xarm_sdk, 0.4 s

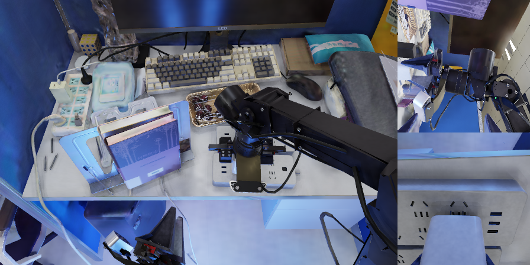R 343 -175 88, 16 -4 -99, 24 97 -1, 48. L 193 3 189, 86 -51 7, 1 16 99, 53. Camera 12 -10 718, 56 -10 -82, -19 -98 -1
right.set_servo_cartesian([342.5, -175.1, 88.1, -179.7, 9.4, 166.1])
right.set_gripper_position(466)
left.set_servo_cartesian([193.5, 3.2, 189.2, 85.9, 8.0, 59.0])
left.set_gripper_position(517)

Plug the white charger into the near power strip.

right.set_servo_cartesian([344.7, -170.2, 86.1, -180.0, 9.3, 165.9])
right.set_gripper_position(35)
left.set_gripper_position(526)
